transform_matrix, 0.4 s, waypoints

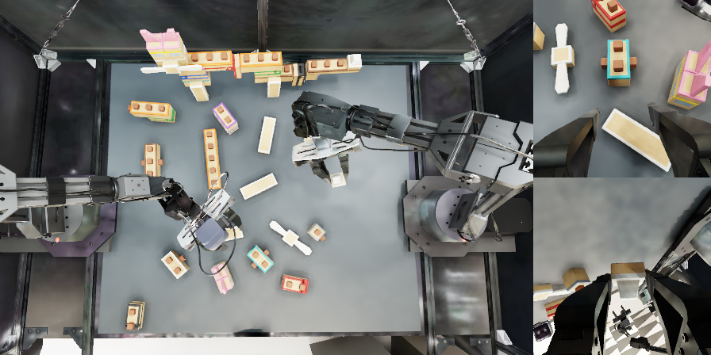R 88 -181 93, -52 -44 -73, 17 -89 42, 30. L -53 68 68, -50 -60 -62, -75 66 -3, 48. Camera 0 0 850, 11 -2 -99, 0 -100 2
right matrix: 0.837 0.165 -0.522 0.088 -0.100 -0.892 -0.442 -0.181 -0.539 0.422 -0.729 0.093; gripper: 0.030
left matrix: -0.425 -0.752 -0.504 -0.053 -0.455 0.658 -0.599 0.068 0.782 -0.025 -0.622 0.068; gripper: 0.048

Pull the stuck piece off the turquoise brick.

right matrix: 0.835 0.263 -0.484 0.108 0.024 -0.895 -0.445 -0.204 -0.550 0.360 -0.753 0.091; gripper: 0.000
left matrix: -0.416 -0.756 -0.505 -0.054 -0.469 0.654 -0.593 0.073 0.779 -0.010 -0.627 0.066; gripper: 0.049
